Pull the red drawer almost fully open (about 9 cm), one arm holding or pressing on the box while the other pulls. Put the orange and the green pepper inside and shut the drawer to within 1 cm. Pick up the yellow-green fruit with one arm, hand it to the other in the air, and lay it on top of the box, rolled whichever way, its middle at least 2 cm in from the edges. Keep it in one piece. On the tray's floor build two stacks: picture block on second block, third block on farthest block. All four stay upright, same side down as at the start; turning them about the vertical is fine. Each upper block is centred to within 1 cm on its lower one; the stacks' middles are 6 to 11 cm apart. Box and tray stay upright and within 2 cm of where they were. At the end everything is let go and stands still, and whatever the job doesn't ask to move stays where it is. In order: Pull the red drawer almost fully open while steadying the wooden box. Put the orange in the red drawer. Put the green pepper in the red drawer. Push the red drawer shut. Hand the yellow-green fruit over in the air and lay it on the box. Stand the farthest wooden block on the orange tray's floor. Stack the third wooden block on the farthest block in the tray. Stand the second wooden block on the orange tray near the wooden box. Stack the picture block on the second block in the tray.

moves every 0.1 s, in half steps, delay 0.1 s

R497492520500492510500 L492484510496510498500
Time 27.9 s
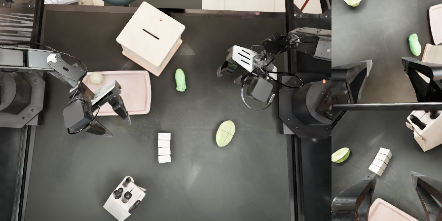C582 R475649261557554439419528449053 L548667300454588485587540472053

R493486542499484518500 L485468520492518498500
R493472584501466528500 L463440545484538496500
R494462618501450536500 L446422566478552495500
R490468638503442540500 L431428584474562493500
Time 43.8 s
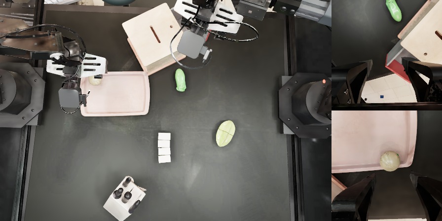C582 R447669303501600500400501503053 L527645319509599511595495469052

L457564413560436496500
L459582419548448501500
L466600437536462503500
L472614449530470503500
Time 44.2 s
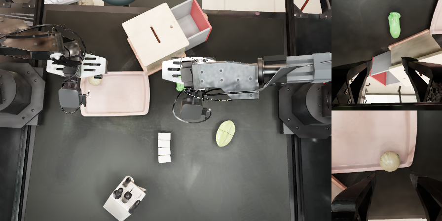C582 R447669303501600500400501503053 L519657304500591543600500500052

L479598463522476501500
L485580472516480500500
L492548486510488500500
L498526494506494500500
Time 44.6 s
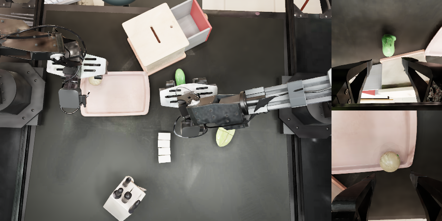C582 R447669303501600500400501504053 L516671299494586551599501511052

L500512498
L500510498
L500510496
L498508496
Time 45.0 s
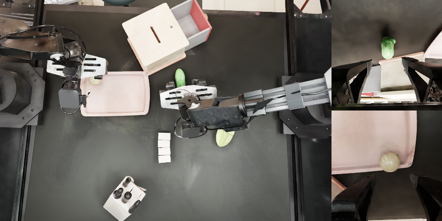C582 R447669303500600500400500504053 L516671299493585551599501511052

L500506496
L500504498
hold
hold
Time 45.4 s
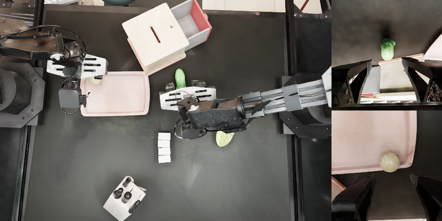C582 R447669303500600500400500504053 L516672298493585552599500512052

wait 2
R502518500 L498518504500500500494
R504534502 L496534510500498500494
R504544500 L496544514
R502548500 L496546516
R500546500 L501544522
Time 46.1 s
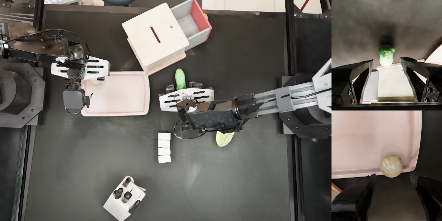C582 R447676303500600500400500504053 L515679299492585552599500514047

R500542500 L501540522
R502526498 L501524518
R500512498 L500510512
L502502510
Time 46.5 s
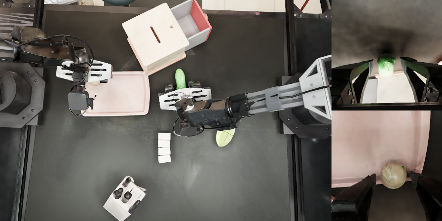C582 R447681303501600500400501504053 L515684300492585552599500515047

L502502510
L502500510
L502500508
L502500504
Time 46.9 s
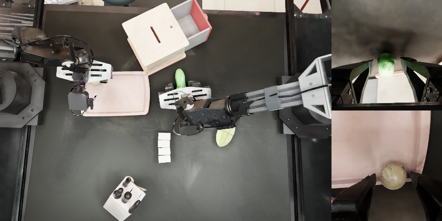C582 R447681303500600500400500504053 L515684301493585552599500514047

hold
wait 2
R500500500502500500490 L500498500500500500490
R500500500502500500490 L500498500500500500490
R500500500502500500481 L498498500500500500481
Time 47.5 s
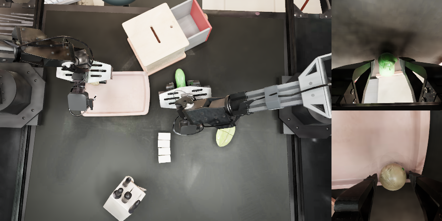C582 R447681303500600500400500505044 L515684301493585552599500514038

R500500500500500500481 L498498500500500500481
R500500500500500500481 L500500500500500500481
R500500502500500500490 L500500500500500500482
R500500502500500500490 L500500500500500500483
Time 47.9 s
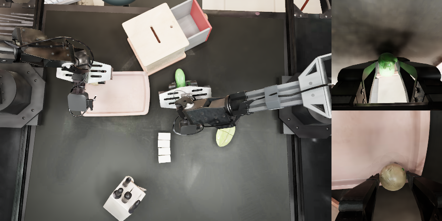C582 R447681303500600500400500505041 L515684301493585552599500513026

R500500502500500500490 L500500500500500500490
L500500500500500500490
R504476502502500494490 L496476500500500504490
R508454502504500486490 L492454502498500510490
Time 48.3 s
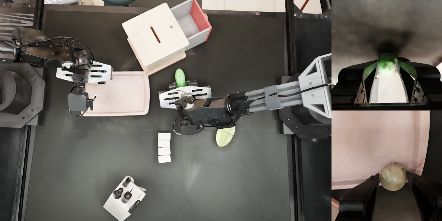C582 R447681303501600500400501505041 L515684302493585552599500513026

R510426506500484490490 L506420504498514512490
R506414510494470500490 L526396507496526510490
R521420521486436494490 L557392520493558524490
R533434533483408483490 L573394532487584542490
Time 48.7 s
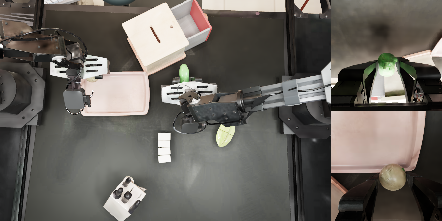C582 R448669304503600498401503486041 L520669303495586551600509496026

R541442539485392472490 L571416538489600548490
R545444541485390470490 L561434540491604546490
R549442540485390468490 L545454533491604542490
R549442542485390470490 L533464529493604542490
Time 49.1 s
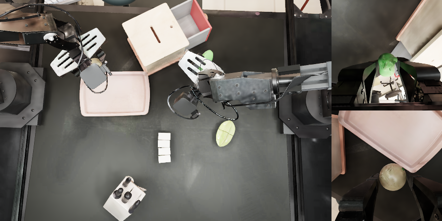C582 R453661310519598497434510425041 L532657309502588547570533436026

R551442542487392470490 L523468529495604542490
R549442544487392468490 L515464532495606544490
R547440547489394468490 L509464538495606544490
R547440547489394470490 L507462542495606544490
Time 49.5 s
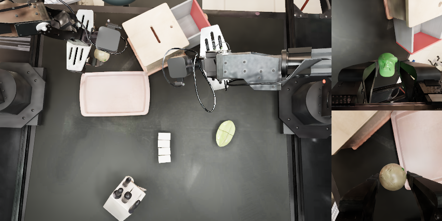C582 R460655316531595507501507400041 L537654315510591541505540409026

R541448539493416474490 L503464542495606542490
R535454531497438480490 L501466542497606540490
R527466517502470486490 L495468542499608536490
R520476509502490492490 L491472542501608534490
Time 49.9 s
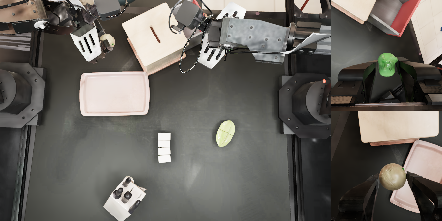C582 R464649322535592519546501411041 L538649322513594531437532429026

R514482506502500494490 L487478542501608530490
R514486504 L485484542501608528490
R512486504 L483488541499610528490
R512486506 L481490539501610528490
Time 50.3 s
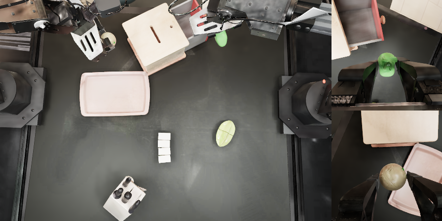C582 R464648322536592519546500411041 L537647329514597521402517490026

R510488504 L473492541501608528490
R506494504 L469498545499608526490
R502498502 L454508555497608520490
L440516568496608516490
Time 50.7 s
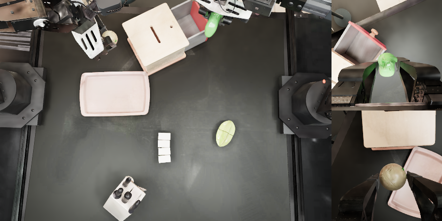C582 R465647322537591519546500411041 L532647338511599511418502557026

L442520560496588512490
L447520548496568510490
L465510527498536506490
L480500513500512504490
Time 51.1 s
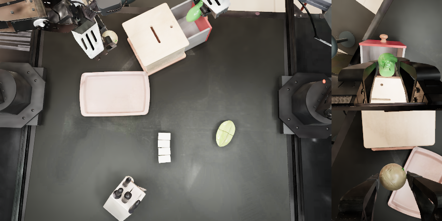C582 R465647322537591519546500411041 L524651347509600504453501588026

L490494504
L492494504
L494494504
L494492504
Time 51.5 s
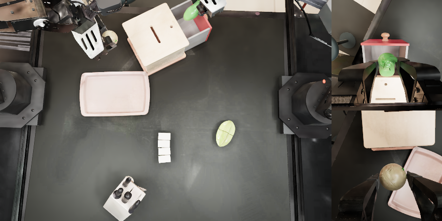C582 R465647322537591519546500411041 L524651347508600504453501588026

L496494502
L498496502
hold
hold
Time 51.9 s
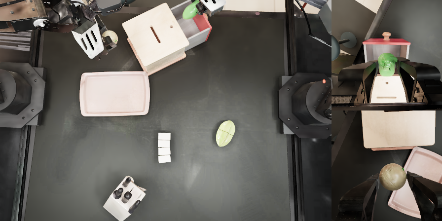C582 R465647322537591519546500411041 L523651347508600504453500588026

hold
L498522500
L496544498
L492570492
L486586484
L483588481492500506490
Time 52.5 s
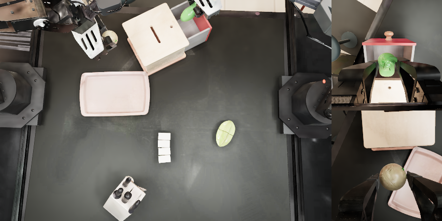C582 R465647322537591519546500411041 L521661348506600504454499589026

L479584475489498516490
L479572475483498529490
L479564479479498537490
L482550485477500539490
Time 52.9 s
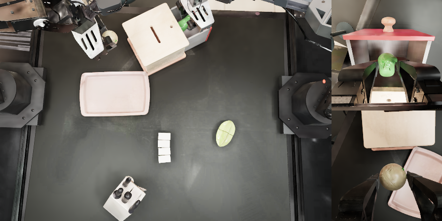C582 R465647322537591519546500411041 L517672344492600496453499588026

L484538487477502539490
L490524486483502525490
L498514488490502512490
L502508488
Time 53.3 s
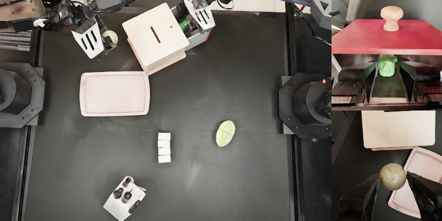C582 R465647322537591519546500411041 L514675344475596488454499589026

L504508490
L504506492
L504504494
L504504494
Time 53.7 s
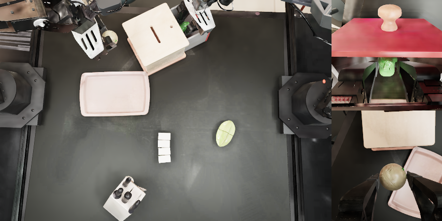C582 R465647322537591519546500411041 L515676343474596487454500589026

hold
hold
hold
hold
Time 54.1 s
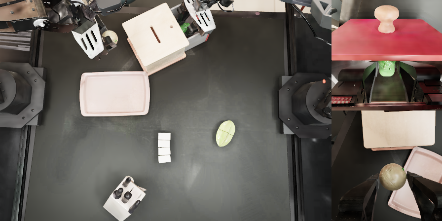C582 R465647322537591519546500411041 L515677343474596486453500588026

L500498500500500500514
L500498502500500500510
L500498500500500500505
hold
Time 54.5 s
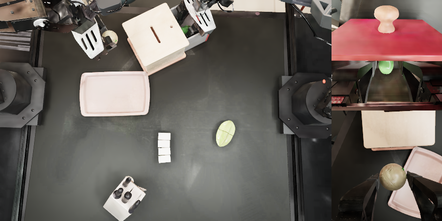C582 R465647322537591519546500411041 L515677343474596486453500588035

hold
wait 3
L502482506502500502500
L502464510506500504500
R520494509500500502490 L506438512508500498500
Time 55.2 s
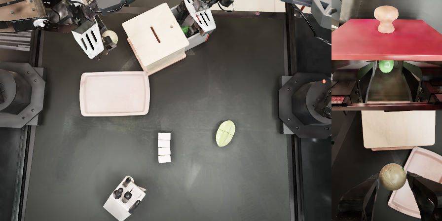C582 R465647322537591519546500411041 L515675343474596487453500588035

R541486517 L512420512510500490500
R577484534498500506490 L516394511511500480500
R606486547496498508490 L518376511515498474500
R622496552494498510490 L537396519504498494500
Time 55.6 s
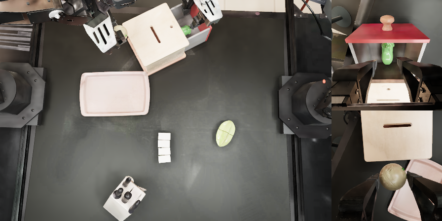C582 R478645327535592519545501411041 L520660346485599492454501589035

R626504554494500508490 L557426528493498516500
R626510556494500508490 L580484548481502539500
R626512558494498508490 L596532557472506551500
R622520558496498508490 L586564551468506557500
